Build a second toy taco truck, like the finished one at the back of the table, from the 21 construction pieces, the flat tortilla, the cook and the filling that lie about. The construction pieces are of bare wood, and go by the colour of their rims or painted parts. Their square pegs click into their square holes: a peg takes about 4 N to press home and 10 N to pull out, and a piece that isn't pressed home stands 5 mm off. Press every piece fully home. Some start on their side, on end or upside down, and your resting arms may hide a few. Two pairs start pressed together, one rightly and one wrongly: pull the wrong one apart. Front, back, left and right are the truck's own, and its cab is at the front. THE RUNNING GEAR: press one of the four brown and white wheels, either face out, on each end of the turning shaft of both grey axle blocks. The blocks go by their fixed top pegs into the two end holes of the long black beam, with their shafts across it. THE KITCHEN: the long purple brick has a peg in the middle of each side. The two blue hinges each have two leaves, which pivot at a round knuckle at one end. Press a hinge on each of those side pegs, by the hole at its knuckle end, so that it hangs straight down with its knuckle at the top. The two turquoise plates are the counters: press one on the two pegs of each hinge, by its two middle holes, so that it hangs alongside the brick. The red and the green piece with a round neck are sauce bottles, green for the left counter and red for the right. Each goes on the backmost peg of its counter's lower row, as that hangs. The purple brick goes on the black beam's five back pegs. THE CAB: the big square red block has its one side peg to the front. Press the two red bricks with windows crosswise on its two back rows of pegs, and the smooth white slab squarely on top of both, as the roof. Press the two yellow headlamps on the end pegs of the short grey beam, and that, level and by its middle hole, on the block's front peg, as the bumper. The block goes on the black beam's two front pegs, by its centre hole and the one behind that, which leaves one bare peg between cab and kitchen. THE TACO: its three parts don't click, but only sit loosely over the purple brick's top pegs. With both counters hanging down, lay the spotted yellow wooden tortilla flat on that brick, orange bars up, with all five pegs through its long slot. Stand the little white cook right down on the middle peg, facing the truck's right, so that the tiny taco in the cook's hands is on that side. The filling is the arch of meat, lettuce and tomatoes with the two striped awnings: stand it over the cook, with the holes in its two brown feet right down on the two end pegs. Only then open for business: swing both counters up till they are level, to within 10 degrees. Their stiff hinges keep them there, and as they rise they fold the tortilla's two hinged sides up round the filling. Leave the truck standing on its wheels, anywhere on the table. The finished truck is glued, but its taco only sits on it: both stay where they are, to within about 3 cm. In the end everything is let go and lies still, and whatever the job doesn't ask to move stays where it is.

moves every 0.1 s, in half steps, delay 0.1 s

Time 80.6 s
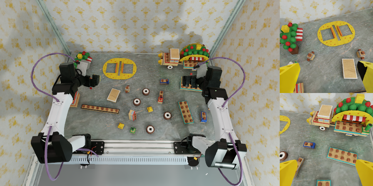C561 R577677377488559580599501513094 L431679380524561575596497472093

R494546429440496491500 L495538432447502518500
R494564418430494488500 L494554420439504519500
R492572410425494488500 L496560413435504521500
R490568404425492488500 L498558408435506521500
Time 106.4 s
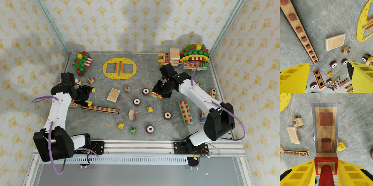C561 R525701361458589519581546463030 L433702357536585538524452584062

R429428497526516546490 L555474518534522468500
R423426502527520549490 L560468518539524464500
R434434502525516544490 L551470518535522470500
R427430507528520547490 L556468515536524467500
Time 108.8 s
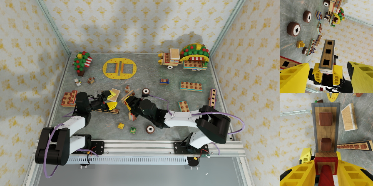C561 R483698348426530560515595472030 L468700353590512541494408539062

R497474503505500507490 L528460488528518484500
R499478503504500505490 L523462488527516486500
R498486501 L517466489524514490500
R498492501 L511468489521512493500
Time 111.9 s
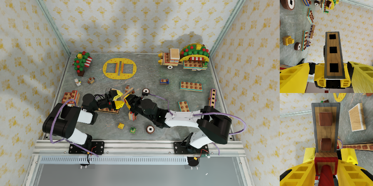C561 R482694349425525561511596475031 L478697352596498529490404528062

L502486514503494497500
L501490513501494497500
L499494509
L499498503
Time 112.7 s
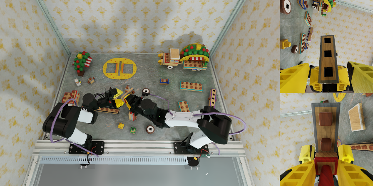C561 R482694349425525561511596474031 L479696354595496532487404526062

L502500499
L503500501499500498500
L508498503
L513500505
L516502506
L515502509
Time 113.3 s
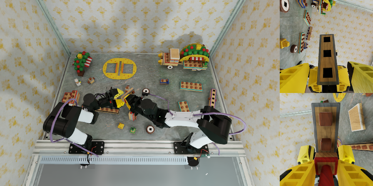C561 R482694349425525561512596474031 L480695354595496531487404526062

L512502512
L512502512
L511504511
L510506509
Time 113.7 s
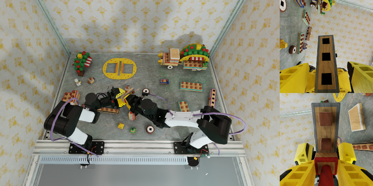C561 R482694349425525561512596474031 L482695355595495531487404526062

L510508509
L509508511
L507508510
L503508507
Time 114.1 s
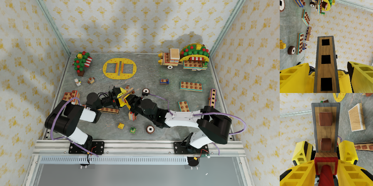C561 R482694349425525561512596474031 L484694355595495531486404526062

L500508506
L500508504
L500508504
L500508504
L502508504
L501508502
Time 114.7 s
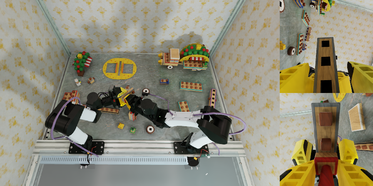C561 R482694349425525561512596474031 L484695356595495532486404526062

L501506502
L500504500
hold
hold
hold
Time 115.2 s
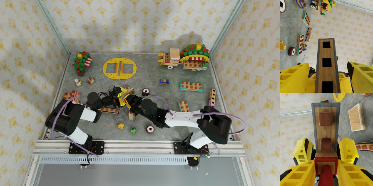C561 R482694349425525561512596474031 L484695356595495532486405526062

hold
hold
hold
hold
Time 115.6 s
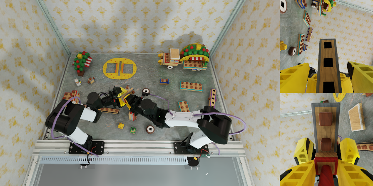C561 R482694349425525561512596474031 L484695356595496532487405527062

hold
L500498500502500499460
L500498500502500499460
L500498500502500499460
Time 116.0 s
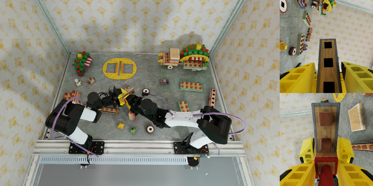C561 R482694349425525561511596474031 L484696356595496532487405527037

L500498500500500500470
L500498500499500498470
L500498500499500498470
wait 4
R500498500 L495502509497494499490
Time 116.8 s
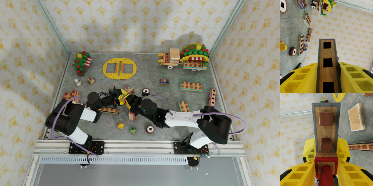C561 R482694349425525561511596474031 L484695356595496532487404526031

R501498497 L488506518496490500490
R501496497 L483510527494484500490
R502494495501498502490 L478512535492478501490
R501492493 L471518545490472502490
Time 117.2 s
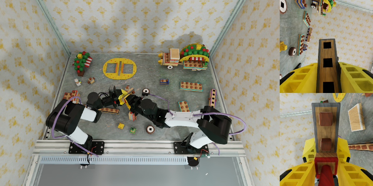C561 R483694349425526561512596474031 L484696356595496532487404526031

R503492492 L462522555486466504490
R503490492 L461524558486464504490
R505490491 L456528564484460504490
R505488491 L452530570482456503490
R504488490 L447532575482452503490
R504488490 L447532575482452503490
R504488490502498504490 L444534578483450505490
R506486489 L439538582481448506490
R505486487 L438538585481446506490
R505486487 L435540588478444505490
R505484487 L432542590478442505490
R501486482502494504490 L443538572481452506490
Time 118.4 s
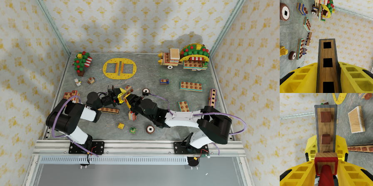C561 R483694350426525563511596474031 L481697362590497543484405528031

R502492484502494504490 L474524531488478503490
R504498490 L485516515493488503490
R504504494 L489512509494492502490
R503502497 L490510507494494502490
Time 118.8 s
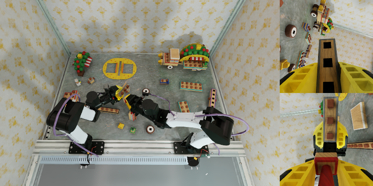C561 R483692348424524561510596475031 L477700367584500555481406530031

L492512506494496502490
L493510503494498502490
R500496500 L494506502
R498496501 L496502502
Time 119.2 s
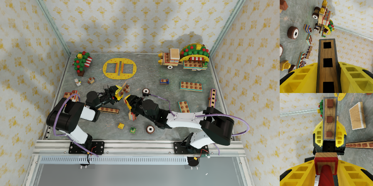C561 R483693348424524560511596475031 L476701368583502556481407532031

R498496501
R498496501 L499494498
L499492498
L501492497
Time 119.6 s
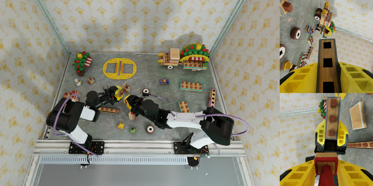C561 R483692347424524560510596475031 L476702368582504556482408533031

L501492497
L501492497
L501494497
L502496499
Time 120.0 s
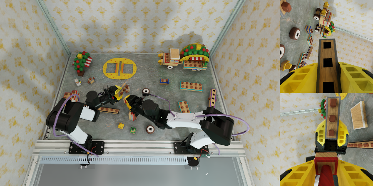C561 R483692347424523560510596476031 L475701368582503557481407533031

hold
hold
R527512512489504489490
R551524524479506481490
R556526524476506480490
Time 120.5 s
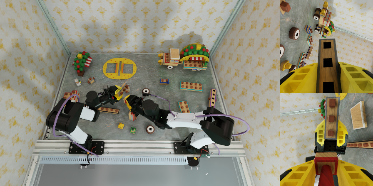C561 R484692347424524560511596475031 L475701368582503557481407533031

R570536531469510474490
R572548531463508468490
R561544526466506471490
R567538526464508472490
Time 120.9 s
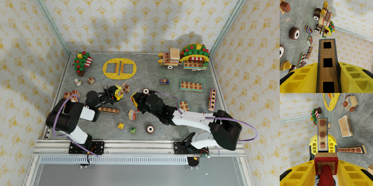C561 R494695353430538560520591465031 L475701368582503557481407532031

R572542522462506471490
R564536518465506474490
R569536519464506472490
R574540516463504468490
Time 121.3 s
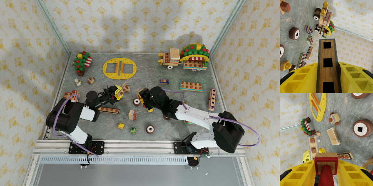C561 R503700358438554557527583451031 L475701368582503557481407532031

R567534515467504473490
R573542515465504469490
R576556511459504465490
R569554510463504468490
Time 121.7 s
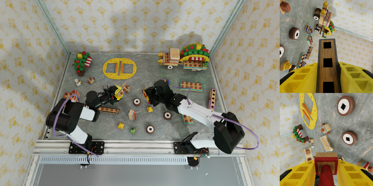C561 R513702362446566552533574441031 L475701368582503557481407532031

R574556510460504467490
R578556506457504466490
R570548507462504471490
R576550505459506470490
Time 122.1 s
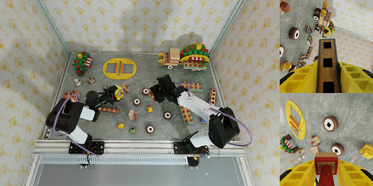C561 R522707368457579545540561431031 L475701368582503557481407532031

R581554501456506467490
R574548499459506470490
R579550497456506469490
R587552496456506467490
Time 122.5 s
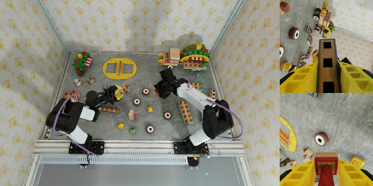C561 R531712372468588535543547423031 L475701368582503557481407532031

R578546495459508470490
R584552493456508469490
R587556491455508465490
R583550491458508468490
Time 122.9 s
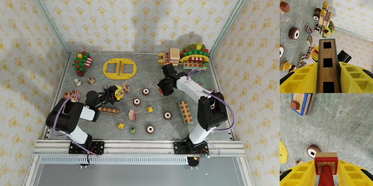C561 R539717377478594525545533417031 L475701368582503557481407532031

R583558486455510465490
R578560480454510463490
R572556480457510466490
R561558470462508473490
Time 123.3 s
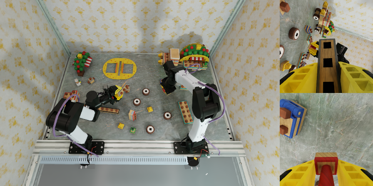C561 R546724381489599514545517413031 L475701368582503557481407532031

R552550463470506480490
R539544464476506484490
R535544465477506486490
R535546464479506485490
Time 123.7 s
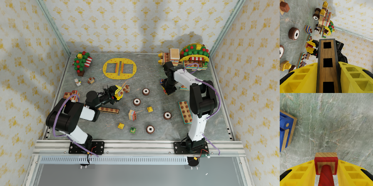C561 R549729381494599509545510411031 L475701368582503557481407532031

R534542466479506487490
R532534467480506489490
R531534472482506488490
R531540470480506489490
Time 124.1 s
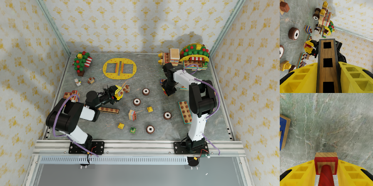C561 R549731381495600508545509411031 L475701368582503557481407532031

R532540467480506489490
R532540467480506489490
R532536467480506489490
R531534470480506489490
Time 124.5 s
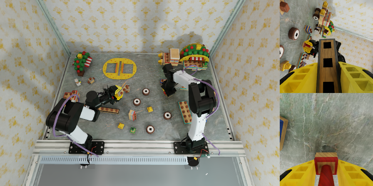C561 R549733381495600508545509411031 L475701368582503557481407532031

R531534470480506489490
R532534467480506489490
R532534467480506489490
R532532467480506489490
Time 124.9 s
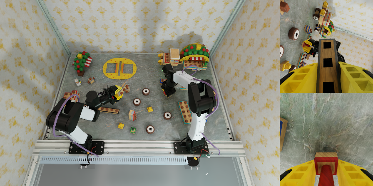C561 R549734381495600508545509411031 L475701368582503557481407532031

R532530467480506489490
R532528467480506489490
R532528467480506489490
R529524466480506489490
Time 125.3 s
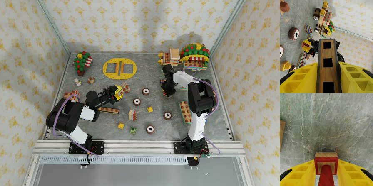C561 R550736381496600507545508411031 L475701368582503557481407532031

R522514469483504492490
R518510471486502493490
R518508471486502493490
R516508471486502493490
R517508473486502493490
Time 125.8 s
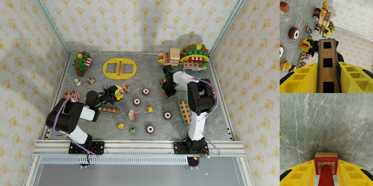C561 R551737380497600505544506411031 L475701368582503557481407532031

R515508474486502493490
R510508478490502496490
R507508480490500498490
R504508483492500497490
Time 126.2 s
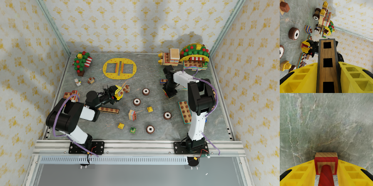C561 R553737379499600503544503410031 L475701368582503557481407532031

R503508486493500499490
R503508486493500499490
R503508486493500499490
R501508487493500499490
R501508487495500498490
R502508488495500498490
R502506488
R502506488
R502506488
R502506488
R500506489
R500506489
R500506489
R500504494497500499490
R500502500500500500490
R500502500500500500520
R499502498500500500520
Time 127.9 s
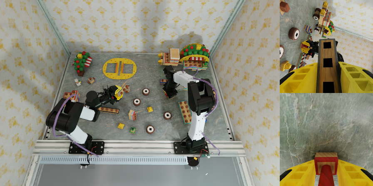C561 R553737378500600502543502410031 L475701368582503557481407532031

R498502501500500500518
R492496512506500504500
R492496512506500504500
R492496512506500504500
R492478512506500504500 L472488501
R492460512506500504500 L445476504
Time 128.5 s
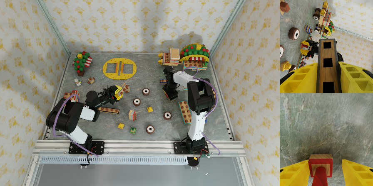C561 R554738377501600499543498410049 L475701368582503557481407532031

R492452512506500504500 L434470502
R487436521511500506500 L433466496
R481420536519498509500 L437472490496510502490
R476416547524498510500 L443480489494510500490
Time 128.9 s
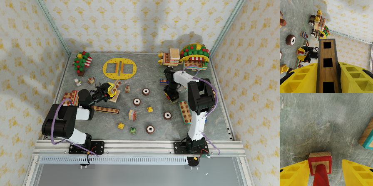C561 R556736372504599490543489410049 L464695371579500561479406528031

R471398545527482512500 L470490485492512501490
R467382540527466512500 L497502482492514501490
R454370530528452514500 L507506482492512501490
R443362524529444516500 L503504488494508500490
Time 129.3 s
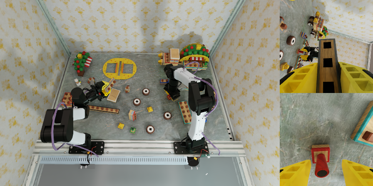C561 R556729372505599488548487413049 L458693371581501559480406529031

R430368510527440517509 L502502490494506500490
R419378498524438516509 L501500491496504500490
R413390489522436517500 L500500494
R409396486522438517500
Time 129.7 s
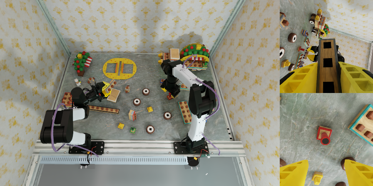C561 R550718370506599489569488429058 L458693370582502557480407531031

R408402483523438518500
R405406481526438520500
R403412480525440522500
R400416479525440524500
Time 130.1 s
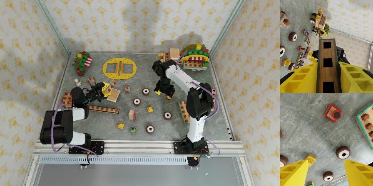C561 R540711363509599488587487452058 L458694369582502557480407532031

R398420480524440525500
R397424476524440525500
R396428475522440527500
R394434471520440526500
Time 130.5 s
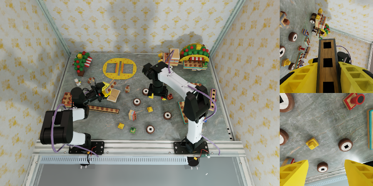C561 R529707357510599490597488479058 L458694369582502557480407532031

R394440471518442527500
R392444470518442527500
R391456468515440526500
R388466467513440525500
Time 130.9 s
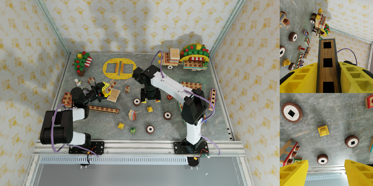C561 R517703349510599493599491506058 L458694369582502557480407532031

R388474467510440524500
R386476468508440525500
R388476465509440527500
R386476461507440527500
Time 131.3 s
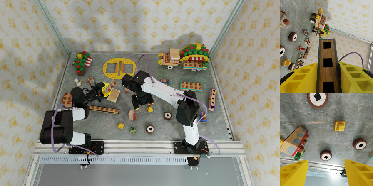C561 R506705342512599494594491534058 L458694369582502557480407532031

R387480459507440527500
R385484460505440528500
R386490457505440528500
R386494457504440529500
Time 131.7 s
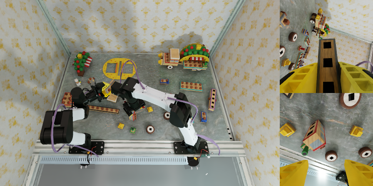C561 R495707335513599496581492559058 L458694369582502557480407532031

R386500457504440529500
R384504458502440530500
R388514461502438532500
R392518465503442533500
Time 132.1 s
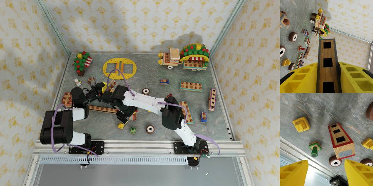C561 R486713328516599496562493578058 L458694369582502557480407532031

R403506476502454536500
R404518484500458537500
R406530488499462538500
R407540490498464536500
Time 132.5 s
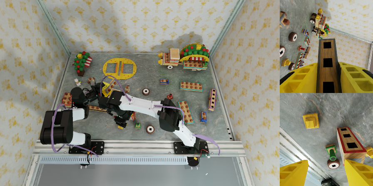C561 R484714325517598499545493589058 L458694369582502557480407532031

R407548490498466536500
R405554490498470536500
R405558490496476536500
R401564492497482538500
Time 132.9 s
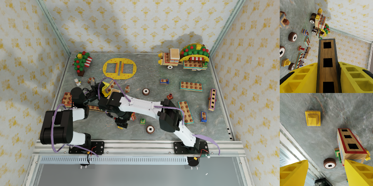C561 R485714324519598501535493593058 L458693369582502557480407532031

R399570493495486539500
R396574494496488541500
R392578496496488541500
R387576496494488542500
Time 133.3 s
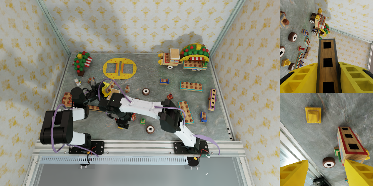C561 R486715324520598502533492594058 L458693369582502557480407532031

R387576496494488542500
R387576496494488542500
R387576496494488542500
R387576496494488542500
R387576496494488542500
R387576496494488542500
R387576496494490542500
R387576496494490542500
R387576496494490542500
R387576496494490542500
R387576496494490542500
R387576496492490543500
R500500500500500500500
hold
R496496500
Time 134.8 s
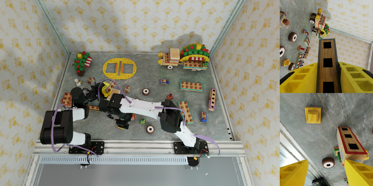C561 R487715324521598503532490594058 L458693369582502557480407532031

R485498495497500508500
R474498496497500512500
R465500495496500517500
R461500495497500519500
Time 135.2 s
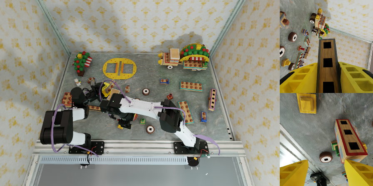C561 R491714324528596503531488594058 L458693369582502557480407532031

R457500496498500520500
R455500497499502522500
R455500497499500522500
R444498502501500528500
